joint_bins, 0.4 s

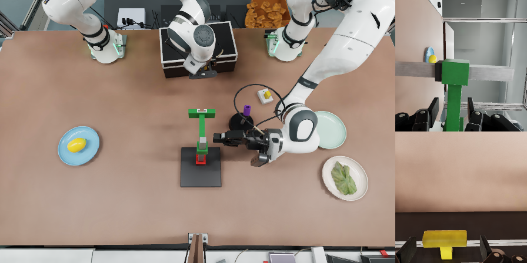R joints 52 25 13 -108 15 120 49, 190 20 123, -36 -5 -93, 11 -99 1, 89. L joints -2 41 -20 -97 -90 109 47, 607 78 254, -6 -100 -1, 0 -1 100, 45. Camera 820 19 943, -33 -1 -94, 0 100 -1

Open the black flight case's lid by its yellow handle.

128 129 128 127 128 129 128 255 128 128 128 128 128 128 128 129
